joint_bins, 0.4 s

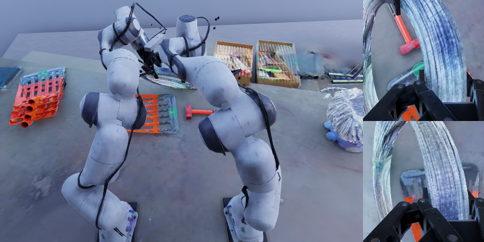R joints -112 -23 126 -93 21 112 -76, 614 -48 326, 10 4 -99, -99 9 -10, 49. L joints -36 43 49 -61 -55 73 -61, 637 83 335, -28 -42 -86, -88 48 5, 52. Camera -188 -17 1093, 56 -1 -83, -4 -100 -2

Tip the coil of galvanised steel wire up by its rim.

120 112 133 154 128 110 130 30 137 129 125 128 121 125 132 26
